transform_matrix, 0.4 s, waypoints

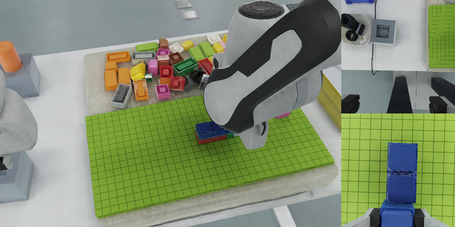R 461 -188 48, 0 1 -100, 100 5 0, 31. L 328 251 245, -1 2 -100, 0 -100 -2, 78. Camera 60 41 621, 62 -14 -78, -22 -98 0
right matrix: -0.046 0.999 -0.005 0.461 0.999 0.047 0.007 -0.188 0.007 -0.004 -1.000 0.048; gripper: 0.031
left matrix: 1.000 -0.003 -0.014 0.328 -0.003 -1.000 0.016 0.251 -0.014 -0.016 -1.000 0.245; gripper: 0.078

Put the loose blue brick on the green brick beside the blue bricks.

right matrix: -0.049 0.999 -0.008 0.464 0.999 0.049 0.006 -0.187 0.006 -0.008 -1.000 0.031; gripper: 0.000
